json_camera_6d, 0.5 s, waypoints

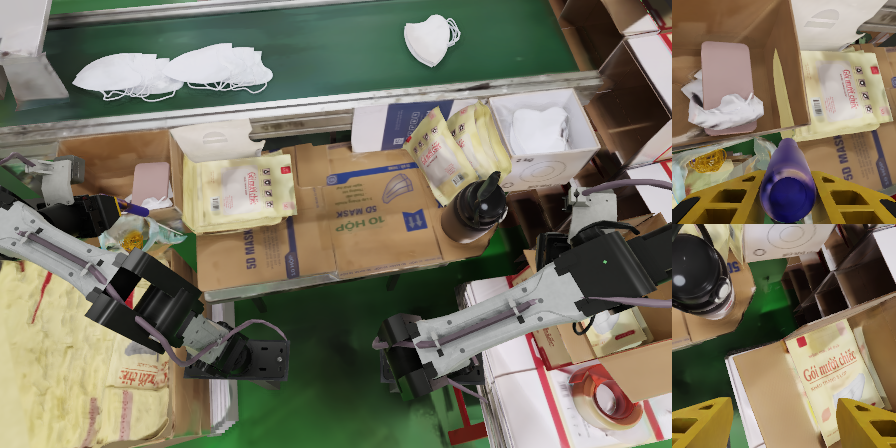R 360 36 684, 27 -18 95, 96 4 -26, 52. L -406 -32 792, 27 -30 92, 95 -8 -30, 20. Camera 967, 0 -41 -91
{"right": {"position": [0.360, 0.036, 0.684], "rotation": [-0.008, -0.983, -0.181, 0.964, 0.041, -0.264], "gripper": 0.052}, "left": {"position": [-0.406, -0.032, 0.792], "rotation": [-0.166, -0.951, -0.260, 0.949, -0.083, -0.304], "gripper": 0.020}}

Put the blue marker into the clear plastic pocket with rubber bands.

{"right": {"position": [0.367, 0.038, 0.677], "rotation": [0.036, -0.983, -0.179, 0.953, 0.088, -0.290], "gripper": 0.052}, "left": {"position": [-0.456, -0.020, 0.801], "rotation": [-0.298, -0.944, -0.144, 0.940, -0.264, -0.218], "gripper": 0.000}}
